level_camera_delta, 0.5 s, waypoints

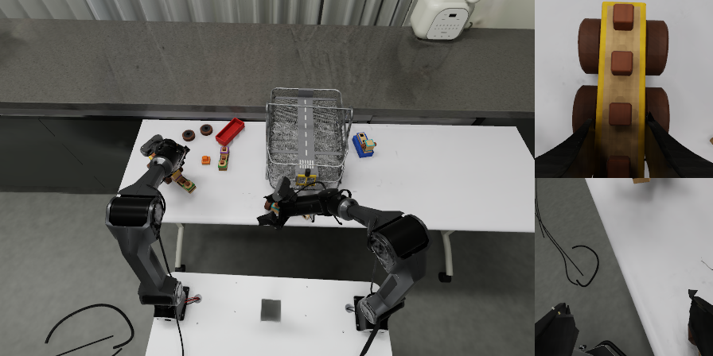R -13 826 392, -85 52 13, 30 25 92, 80. L -344 834 556, -34 88 33, 62 -5 78, 31. Camera 938, -1 85 53, 100 1 0

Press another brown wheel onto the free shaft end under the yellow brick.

R500500500500500500499 L493494499499500504486
